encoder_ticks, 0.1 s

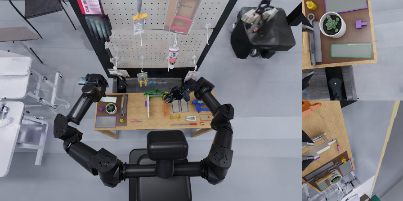R joints -57 -30 75 -48 -23 -64 74, 427 -67 267, -34 78 -52, 52 62 59, 17. L joints -59 57 -62 -87 166 -20 86, 505 362 274, 1 -5 -100, 99 -11 1, 65. Camera 63 48 1354, 32 -1 -95, -3 -100 0
1394,1712,2896,1500,1784,1320,2890,17,1381,2692,1348,1058,3931,1821,3027,65

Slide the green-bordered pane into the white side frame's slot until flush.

1425,1704,2890,1499,1738,1321,2882,16,1398,2685,1335,1114,3922,1863,2990,66
